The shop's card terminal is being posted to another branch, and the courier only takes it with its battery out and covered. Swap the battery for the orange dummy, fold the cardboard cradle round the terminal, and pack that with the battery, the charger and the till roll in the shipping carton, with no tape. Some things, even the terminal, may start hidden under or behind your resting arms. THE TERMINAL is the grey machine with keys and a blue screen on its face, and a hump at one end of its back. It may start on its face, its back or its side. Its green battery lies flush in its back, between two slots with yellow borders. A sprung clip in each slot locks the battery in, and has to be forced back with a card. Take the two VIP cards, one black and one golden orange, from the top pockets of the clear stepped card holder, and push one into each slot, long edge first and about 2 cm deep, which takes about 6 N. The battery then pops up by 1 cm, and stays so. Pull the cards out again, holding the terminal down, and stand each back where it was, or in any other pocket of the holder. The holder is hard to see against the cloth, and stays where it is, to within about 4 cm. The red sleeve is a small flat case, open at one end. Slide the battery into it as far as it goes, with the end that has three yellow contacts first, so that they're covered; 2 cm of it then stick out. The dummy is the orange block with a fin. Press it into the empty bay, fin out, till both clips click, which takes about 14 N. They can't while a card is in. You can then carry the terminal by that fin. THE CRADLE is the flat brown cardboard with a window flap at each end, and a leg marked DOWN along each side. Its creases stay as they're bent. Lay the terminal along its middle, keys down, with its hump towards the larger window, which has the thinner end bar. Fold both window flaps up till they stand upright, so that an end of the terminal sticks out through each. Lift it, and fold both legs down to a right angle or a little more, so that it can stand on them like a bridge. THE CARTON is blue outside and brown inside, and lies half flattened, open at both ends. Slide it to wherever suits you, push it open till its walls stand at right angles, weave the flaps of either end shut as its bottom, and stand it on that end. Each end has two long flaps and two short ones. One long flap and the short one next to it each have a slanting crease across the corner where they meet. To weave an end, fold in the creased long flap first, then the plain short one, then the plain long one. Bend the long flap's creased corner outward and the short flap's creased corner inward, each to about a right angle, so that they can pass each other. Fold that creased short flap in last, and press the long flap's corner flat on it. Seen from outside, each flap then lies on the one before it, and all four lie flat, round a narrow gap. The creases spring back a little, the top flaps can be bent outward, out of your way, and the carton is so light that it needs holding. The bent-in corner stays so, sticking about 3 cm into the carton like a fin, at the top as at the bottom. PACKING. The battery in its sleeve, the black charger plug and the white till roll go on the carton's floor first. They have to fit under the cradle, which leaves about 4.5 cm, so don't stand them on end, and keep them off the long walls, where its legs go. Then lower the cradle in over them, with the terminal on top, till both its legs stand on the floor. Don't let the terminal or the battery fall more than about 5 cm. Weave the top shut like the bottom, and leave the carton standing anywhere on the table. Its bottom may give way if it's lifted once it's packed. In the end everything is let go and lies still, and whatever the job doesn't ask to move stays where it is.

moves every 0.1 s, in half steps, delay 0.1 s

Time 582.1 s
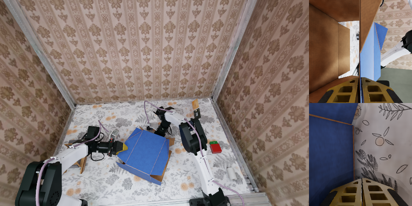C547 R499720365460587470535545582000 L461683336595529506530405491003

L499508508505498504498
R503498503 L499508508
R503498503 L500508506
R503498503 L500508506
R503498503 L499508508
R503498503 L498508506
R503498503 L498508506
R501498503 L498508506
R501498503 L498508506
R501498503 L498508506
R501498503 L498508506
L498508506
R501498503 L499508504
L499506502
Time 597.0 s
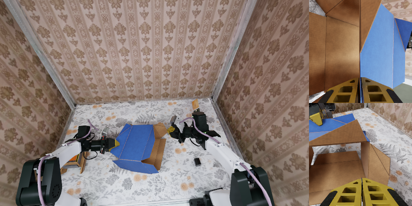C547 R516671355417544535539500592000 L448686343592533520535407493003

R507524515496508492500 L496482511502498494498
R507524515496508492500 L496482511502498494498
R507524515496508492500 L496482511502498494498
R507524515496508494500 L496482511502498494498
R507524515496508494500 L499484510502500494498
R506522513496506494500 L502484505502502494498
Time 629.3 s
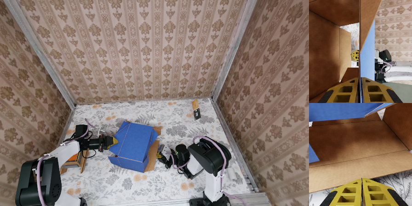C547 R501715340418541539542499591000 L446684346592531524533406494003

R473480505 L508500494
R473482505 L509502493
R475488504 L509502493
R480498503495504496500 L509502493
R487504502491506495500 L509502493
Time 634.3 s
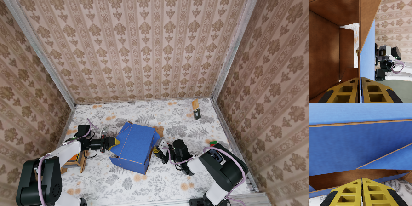C547 R498700343418538542544495590000 L449684344593530520532406492003

R532508465485478476500 L488500504
R519578454470482477500 L490500505
R518588455467488480500 L488500504
R515566465475490487500 L490500505
R511552470480492491500 L489500507
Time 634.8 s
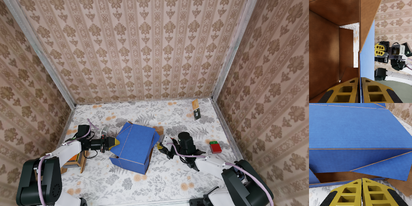C547 R502692343418543538537489592000 L449684344593530520532405492003

R509546474484492492500 L492500506
R509546476484492492500 L492498506
R511544476484494492500 L492500506
R511544476484494492500 L489500507
R511544476483494494500 L489500507
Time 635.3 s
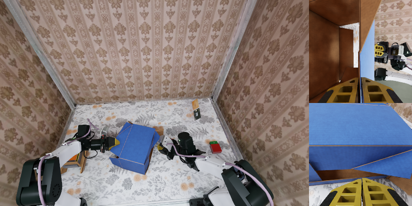C547 R502692342418544537537490592000 L449684344593530520532405492003

R510542478483494494500 L489500507
R508542477485494495500 L492500506
R508542477485494495500 L492500506
R508542477485494495500 L492498506
R510542478485494495500 L492500506
R510542478485494495500 L492500506
R510540478486494493500 L492500506
R511538481487496493500 L492500506
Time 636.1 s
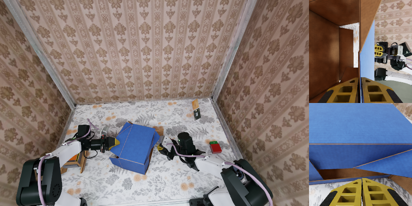C547 R502693342418544536536491593000 L449684344593530520532405492003

R511538481487496493500 L492500506
R511536481487496493500 L492500506
R511536481487496493500 L492500506
R511536481487496493500 L492498506
R510536482487496495500 L494498504
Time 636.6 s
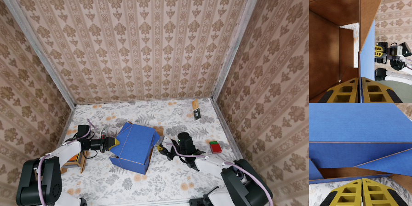C547 R502693342418545536535491593000 L448684344593529520531405493003

R510534482487496495500 L494500504
R510532484489498496500 L494500504
R510528484491498495500 L494500504
R509526486491498495500 L494500504
R507524486491498495500 L494500504
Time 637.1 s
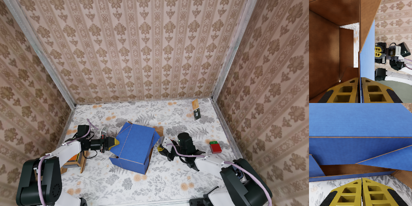C547 R503695341418546534535492593000 L448684344593529520531405493003

R507524487491498497500 L496500505
R508522488492498497500 L496500505
R507522487492498497500 L496500505
R507522487492498497500 L496498505
R508522490492498497500 L496498505
R507522487492498497500 L496500505
R507522487492498497500 L496498505
R508522490492498497500 L496500505
R508522490492498497500 L496500505
R508522490492498497500 L496500505
R508522490492498497500 L496498505
R525496502493488483540 L496498505
R540466514496478471540 L496498505
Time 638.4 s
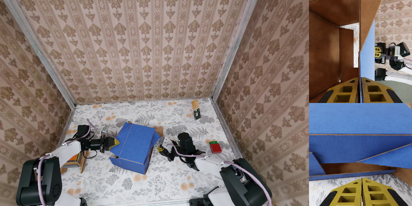C547 R503696341418547533534493594007 L448684344593529520531405493003

R543440534501470462526 L496500505
R541430534502462458500 L496500505
R538460524495458454500 L496498505
R539494520486458448500 L497500503
R536514524482460449500 L497500503
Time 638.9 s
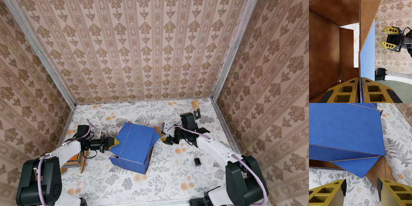C547 R509680355426561527517479596040 L448684344593529521531405493003

R533516527485464452500 L497500503
R530516517487472459500 L497500503
R526524511487478464500 L497500503
R522526510488484468500
R521526514490486473500
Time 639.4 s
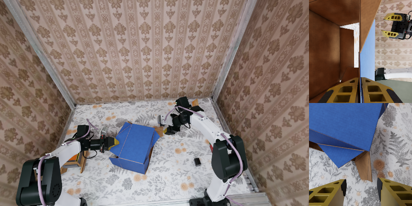C547 R511679366436576513494479598040 L448684344593529521531405493003

R517524512492488476500
R516520508490490480500
R514516503492494482500
R513518500491496484500
R511520500490496486500
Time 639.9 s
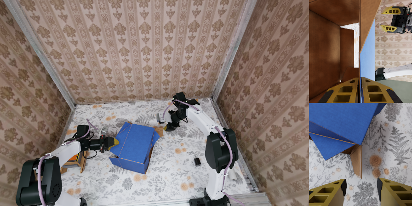C547 R511681371442581509487479597040 L448684344593529521531405493003

R508520503491498488500
R507522505491498488500
R506520500491498488500
R508516496491498488500
R509514493491500490500
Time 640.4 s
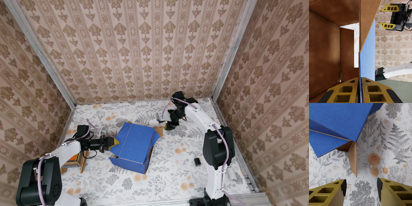C547 R511682373445583508484480597040 L448684344593529521531405493003

R510514489491500490500
R510514491492500493500
R508514490492500493500
R508514490492500493500
R508514490492500493500
R508514490492500493500
R508514490492500493500
R508512490492500493500
R506510494494500494500
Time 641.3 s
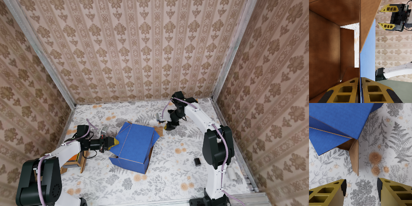C547 R512683373446584507484482597040 L448684344593530521532405493003

R503504497
hold
hold
hold
R496506499
R489514500
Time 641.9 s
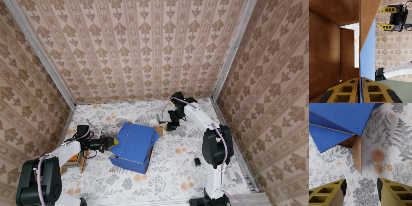C547 R513684372448585505484484597040 L448684344593530521532405493003

R485522501
R480530502
R478534503497500501500
R478538503
R482534502
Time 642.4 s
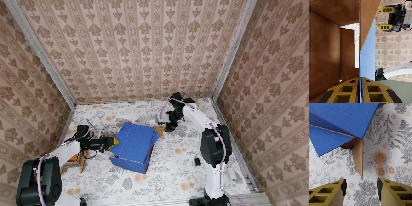C547 R511687372449586504482485597040 L448684344593530521532405493003

R483532500
R485528501
R484528503
R487528502
R485528501
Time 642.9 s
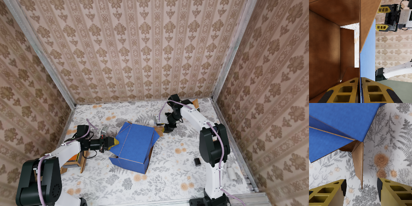C547 R509690373448586503482485597040 L448684344593530521532405493003

R485530501
R485528501
R489524500
R492520499
R494516500
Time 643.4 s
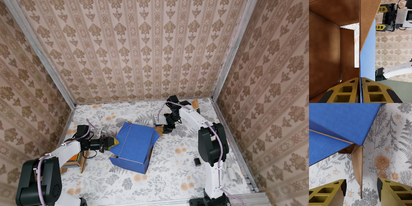C547 R508692373448586503482485597040 L448684344593530521532405493003

R494516498
R494516498
R494516498
R494516498
R494516498
R494516498
R494514498
R496508499
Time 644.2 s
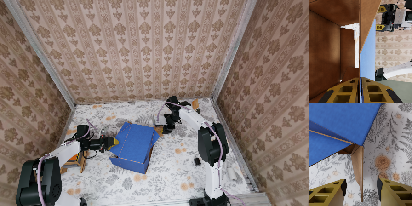C547 R507693373448586503483486597040 L448684344593530521532405493003

R497504501
hold
R500502500500502500467
R500502500500502500467
R500502500500502500484
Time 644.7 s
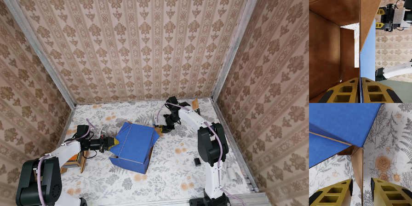C547 R507694373448585504484486598015 L448684344593530521532405493003

hold
hold
hold
hold
hold
hold
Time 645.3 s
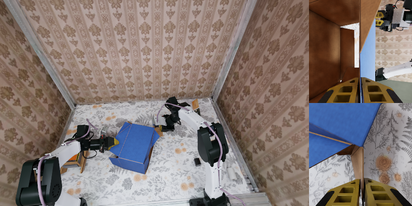C547 R507695373448586504484486598005 L448684344593530521532405493003

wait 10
R500496500506502502500
R499498502513506507500
R499494502524510511500
R495476509535512515500
R492464516545514518500
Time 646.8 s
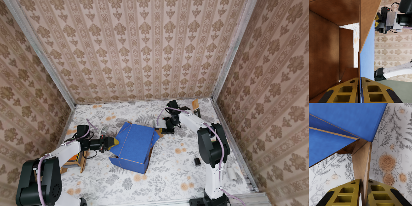C547 R507699372447584509488482598005 L448684344593530521532405493003

R491466518544516520500
R491466520545516522500
R490466522545514522500
R489468519544514524500
R489470519544514524500
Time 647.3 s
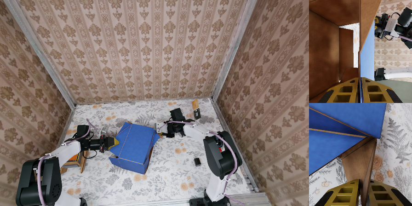C547 R507699372442575530500463593006 L448684344593530521532405493002

R486470521544514526500
R486472521544514526500
R484472520543516528500
R485474518541516527500
R484474515538516531500
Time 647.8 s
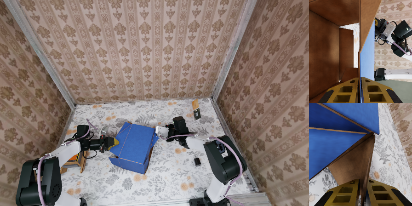C547 R507699373436555554518443580007 L448684344593530521532405493002

R482476515538516531500
R479476516539516535500
R480478514536516536500
R481478512534514535500
R482478508530512534500
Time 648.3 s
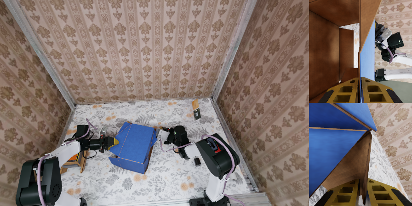C547 R506699374437535569535433566006 L447684345593530522532406493002

R483478505524508528500
R485478501520506522500
R486480497514502515500
R488480498511498510500
R488480498510496508500
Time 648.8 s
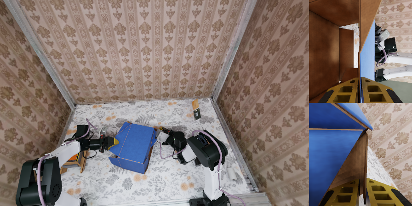C547 R505699376439519577549432555006 L447684345593530522532406493002

R486480497508496507500
R488482498508496507500
R490484499506496506500
R490484499507496505500
R490484499507496505500
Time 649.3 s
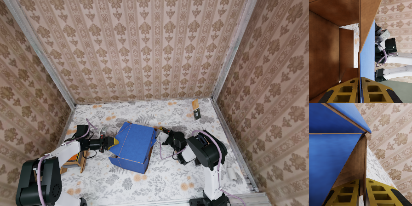C547 R505698375439518577549432554005 L447684345593530522532406493003

R490484499507496505500
R490484499507496505500
R490484499507496505500
R490484499507496505500
R490484499507496505500
R492488499507496505500
R497492501
R499496502
hold
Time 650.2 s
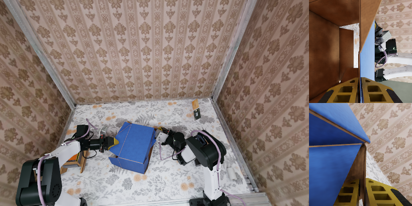C547 R504697375438514577550431553005 L447684345593530522532406493003

hold
hold
hold
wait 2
R503502503
R503502503
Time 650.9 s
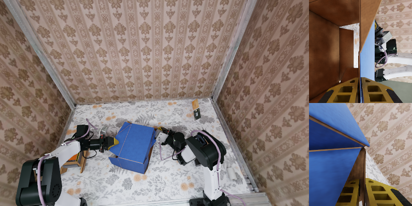C547 R503696375437513576550431553005 L447684345593530522532406493003

R503502503
R506502502498502499513
R506500500498502499513
R507498498498502499508
R508498496
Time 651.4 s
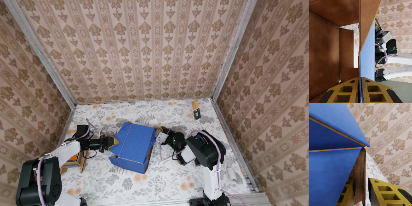C547 R503696375437513576550431553017 L447684345593530522532406493003

R509496493
R510494491
R510492491
R509486493
R507482492
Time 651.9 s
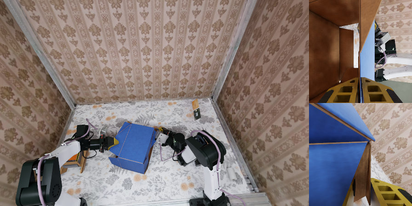C547 R504698373437515576549432554017 L447684345593530522532406493003

R508478490
R507478487
R507478487
R504478489
R502478488
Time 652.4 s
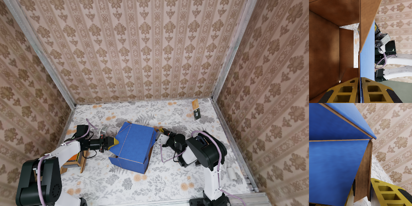C547 R504698372437515576549432555018 L447684345593530522532406493003

R502478488
R500478487
R500480487
R498480487
R499480485
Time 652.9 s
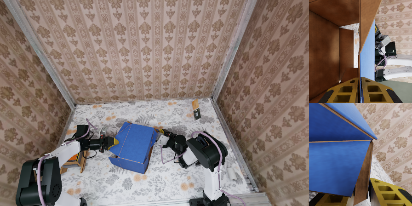C547 R505698370437515576549432555018 L447684345593530522532406493003

R497480484
R498480489
R497480490
R498480493
R498482493
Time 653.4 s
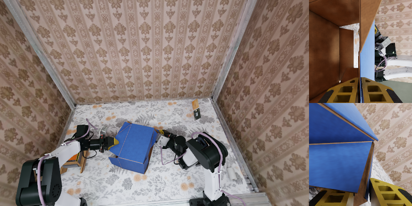C547 R505698369437515576550432554018 L447684345593530522532406493003

R498482493
R498482493
R498482493
R498482493
R499484497
R506492502
R509500505
R509504505
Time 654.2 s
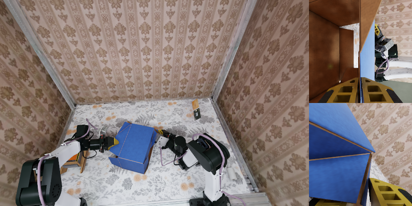C547 R503695368436512575549431554018 L447684345593530522532406493003

R509504505
R509504505
R509504505
R507506505
R507506505
R507508505
R507508505
R513506498
R518506492
R522504485
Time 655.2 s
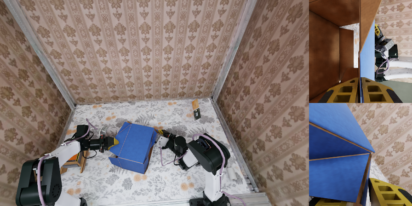C547 R503695367436513575549432554018 L447684345593530522532406493003

R524498485
R521496488
R520494492
R518494496
R520492497
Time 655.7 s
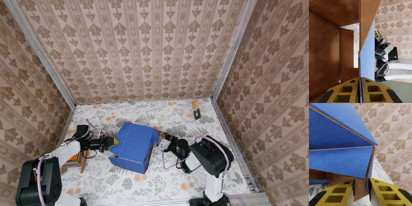C547 R506695363436515575548432555018 L447684345593530522532406493003

R520490497
R520490497
R515488501
R511486504
R508486507506502502500
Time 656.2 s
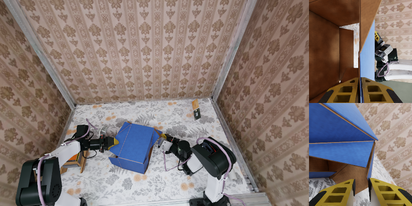C547 R508696361436516575548432555018 L447684345593530522532406493003

R508488507
R508488507
R508490507
R508492507
R508492507
R508492507
R508492507
R508492507
R507492505
R503492503
R502496501
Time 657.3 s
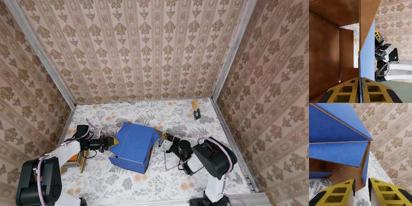C547 R509695362437515576550432554018 L447684345593530522532406493003

R500498500
hold
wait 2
R512504513495496502540
R526510528489492502540
R531522543475484506540
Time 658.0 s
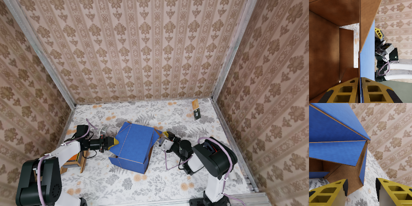C547 R509694362437514576550432554036 L447684345593530522532406493003

R521532548462474510534
R500544540453466513524
R489560526445462512508
R475576510438460512500
R471586503433462510500
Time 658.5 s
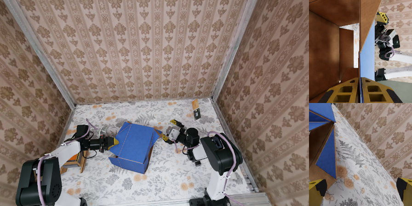C547 R517693375429518568549443566089 L447684345593530522532406493003

R463586495432464512500
R460582492432466512500
R452580485432466512500
R450576480432468512500
R460564475444476508500
